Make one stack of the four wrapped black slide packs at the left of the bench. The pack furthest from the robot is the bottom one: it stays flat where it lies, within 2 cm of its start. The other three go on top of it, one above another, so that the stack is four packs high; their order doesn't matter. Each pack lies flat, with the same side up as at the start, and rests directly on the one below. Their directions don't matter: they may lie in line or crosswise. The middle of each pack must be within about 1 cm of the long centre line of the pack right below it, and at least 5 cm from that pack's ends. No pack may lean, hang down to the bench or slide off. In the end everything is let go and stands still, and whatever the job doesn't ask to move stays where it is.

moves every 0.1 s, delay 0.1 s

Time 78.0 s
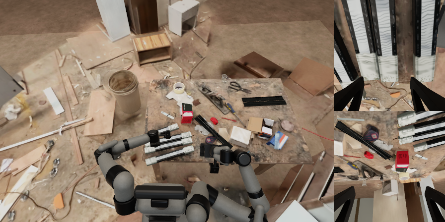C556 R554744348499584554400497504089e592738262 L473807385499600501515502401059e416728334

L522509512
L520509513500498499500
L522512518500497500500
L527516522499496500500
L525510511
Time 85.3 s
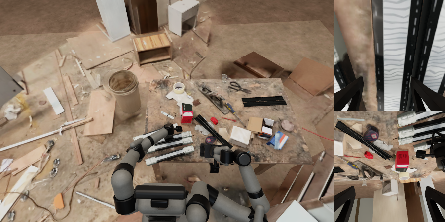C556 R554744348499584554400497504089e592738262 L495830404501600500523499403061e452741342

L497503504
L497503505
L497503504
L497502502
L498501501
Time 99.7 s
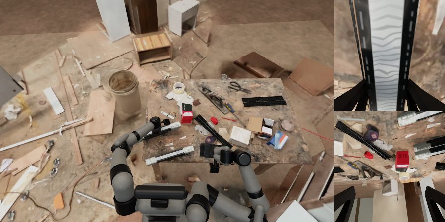C556 R554744348499584554400497504089e592738262 L471815410501600499531499405045e434731342

L494517507
L500518501
L499515498
L496511500
L496509503
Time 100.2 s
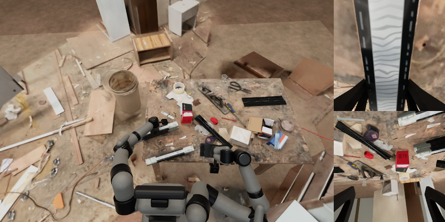C556 R554744348499584554400497504089e592738262 L469821412501600499532498405045e437733343

L497507502501500501520
L498505501500500501520
L497504499500500501516
L495508496
L494510494
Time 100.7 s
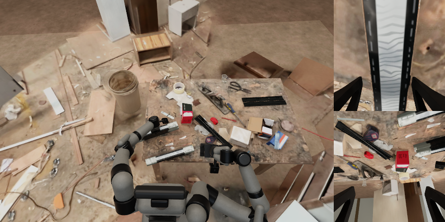C556 R554744348499584554400497504089e592738262 L470820415501600501532500405063e438733343

L495510494
L496508496
L496498497499500501513
L497488499500500501513
L500472500500500500507
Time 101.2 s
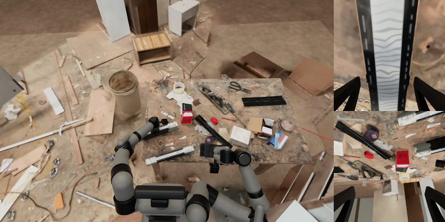C556 R554744348499584554400497504089e592738262 L469821413500600500531500405071e437733343

L502460500
L510471488
L517487476
L519500468
L519504468
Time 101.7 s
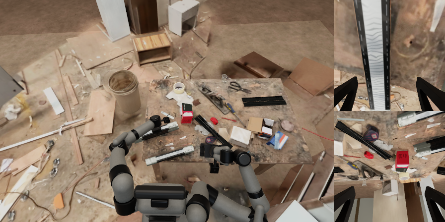C556 R554744348499584554400497504089e592738262 L475809406500600500531500405075e432729342

L517505470
L519507469
L520511468499501500500
L519513469
L518515469
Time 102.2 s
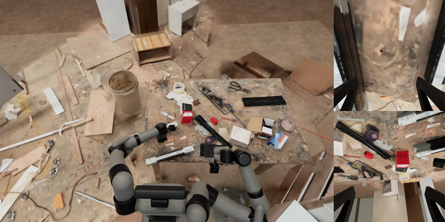C556 R554744348499584554400497504089e592738262 L483812394500600501531501405075e430734340

L520515469
L522515468499501499500
L523514469
L520513471
L516511477e507513496
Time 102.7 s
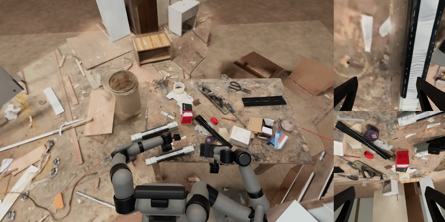C556 R554744348499584554400497504089e592738262 L491819379500600500530500405075e431744337

L514508481e507510497
L512506484
L507506487
L506503492
L505503495
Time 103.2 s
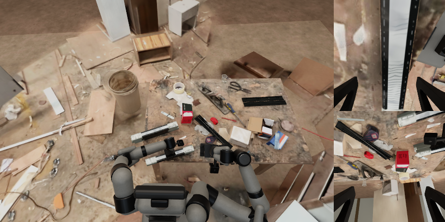C556 R554744348499584554400497504089e592738262 L496823372500600500530500405075e434749335

L503505496
L502506495
L501506495e502500501
L501506497e502498502
L502505497
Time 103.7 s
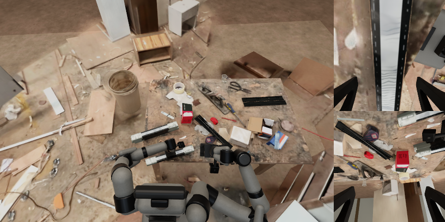C556 R554744348499584554400497504089e592738262 L497826369500600500530500405075e435751334

L503503499
L503502498
L502502498
L501502499
L500502499
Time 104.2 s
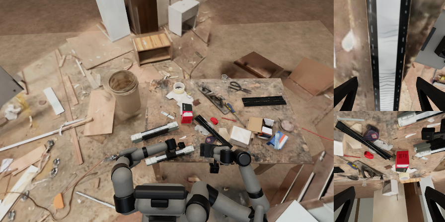C556 R554744348499584554400497504089e592738262 L498826369500600500530500405075e435751334

L500501499
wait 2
L501504498
L501508498
L500512498
L500513500
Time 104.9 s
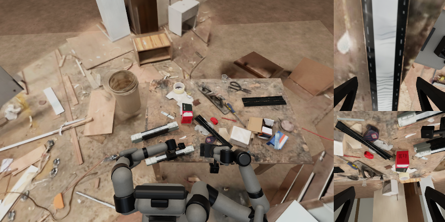C556 R554744348499584554400497504089e592738262 L498829368500600500530500405075e436752334

L500513501e504498502
L500512501e504497503
L500505501500501500460
L500498505501501500460
L501497504501500500469
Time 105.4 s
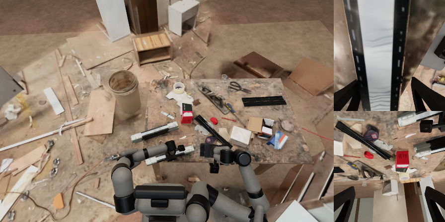C556 R554744348499584554400497504089e592738262 L498835368500600499530500405053e437753334

L501498501500500500486
L501498501500500500486
L501498501500500500486
L501491502
L500484504
L492473515
L486465528
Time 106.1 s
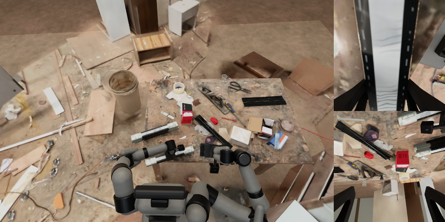C556 R554744348499584554400497504089e592738262 L497832368499600498530498405045e436750335

L478461541
L476461545
L473463544
L473464543e495451509
L476467538e498458507
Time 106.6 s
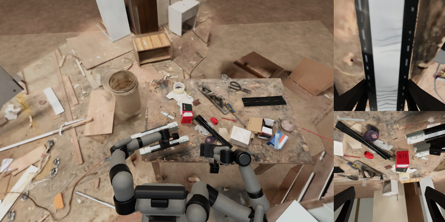C556 R554744348499584554400497504089e592738262 L486817385500600498529498404045e432733340

L480468535
L489479522
L496489511
L500496504
L501496503
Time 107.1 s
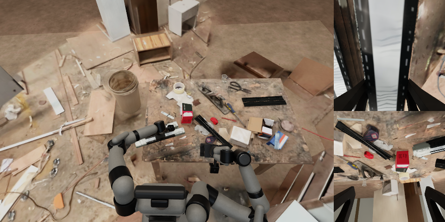C556 R554744348499584554400497504089e592738262 L480809394499600499530499405046e431722342

L501495504
L501495504
L501495504
L500496504
L500496503
L500498502
hold
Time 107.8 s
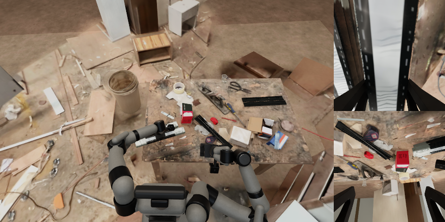C556 R554744348499584554400497504089e592738262 L480809395500600500530500405046e431722342

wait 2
L497499506
L493500511
L484500523
L479500529500498501490
L484500522
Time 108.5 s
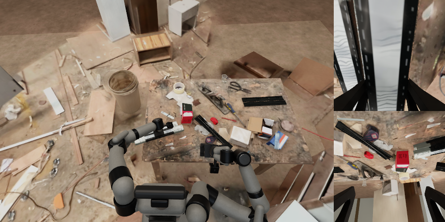C556 R554744348499584554400497504089e592738262 L476809403500600499530499405046e433720343

L487501521
L488503524500499499490
L487503523
L490510513
L495520503
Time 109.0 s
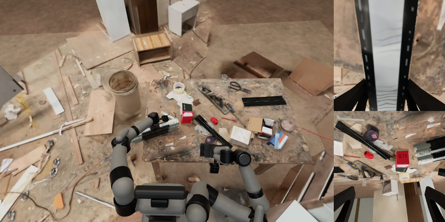C556 R554744348499584554400497504089e592738262 L469809414500600501532501405045e437720344

L502519499
L502515497
L501510499
L499508500
L499507499499500501520
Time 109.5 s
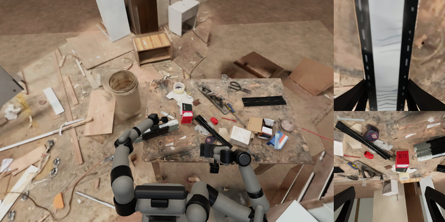C556 R554744348499584554400497504089e592738262 L470815414501600500532500405045e440723344

L499505498499500501520
L500503498500500500516
L499507495
L499509493
L497509494
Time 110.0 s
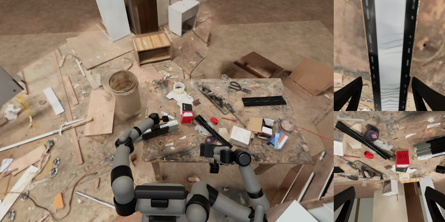C556 R554744348499584554400497504089e592738262 L471814415500600502531501405063e441723344

L498508495
L499497497499499500513
L498486499499499501513
L497468501500500501507
L499455503
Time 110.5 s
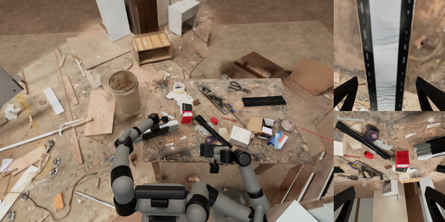C556 R554744348499584554400497504089e592738262 L470812414500600500532500405075e439722344

L502450494
L504451484
L509455472
L510457467
L507465471
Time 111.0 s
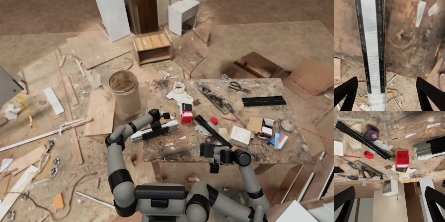C556 R554744348499584554400497504089e592738262 L474790406501600499531499405075e432709342

L504473478
L499486490
L498494497
L498499500
L498499500
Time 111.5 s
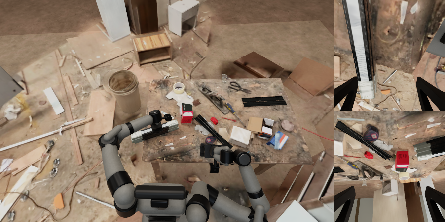C556 R554744348499584554400497504089e592738262 L476781398501600500531499405075e427703339

hold
hold
hold
hold
hold
hold
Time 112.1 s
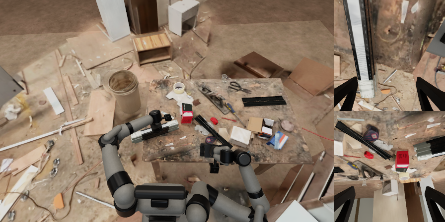C556 R554744348499584554400497504089e592738262 L476781398500600500531500405075e427703339

hold
hold
hold
hold
hold
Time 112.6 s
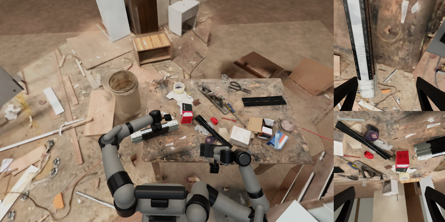C556 R554744348499584554400497504089e592738262 L476781398500600500531500405075e427703339

hold
hold
hold
hold
hold
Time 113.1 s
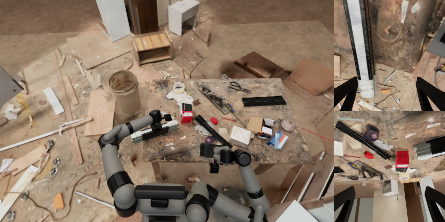C556 R554744348499584554400497504089e592738262 L476781398500600500531500405075e427703339

done
